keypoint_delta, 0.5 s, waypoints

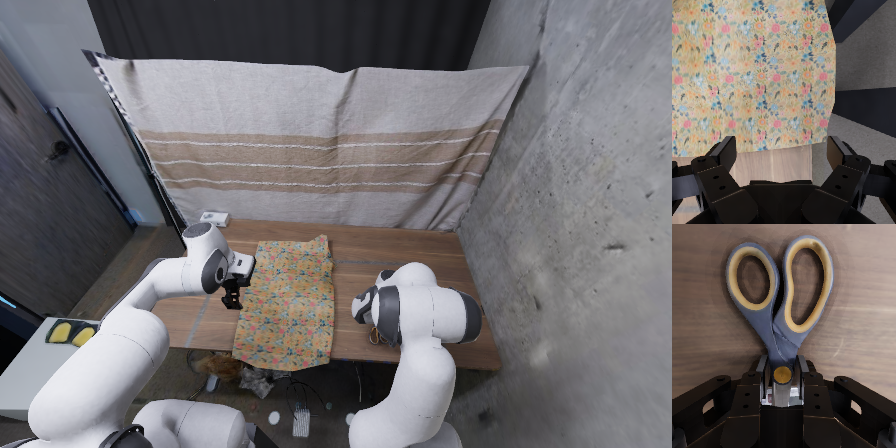R 215 1139 540, 0 100 0, -100 0 1, 23. L -284 839 474, 14 99 1, -9 2 -100, 78. Camera 1160, 2 72 70, 100 -3 0

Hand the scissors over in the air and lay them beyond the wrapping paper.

R459415512477500505524500493 L500514541524492487533495496
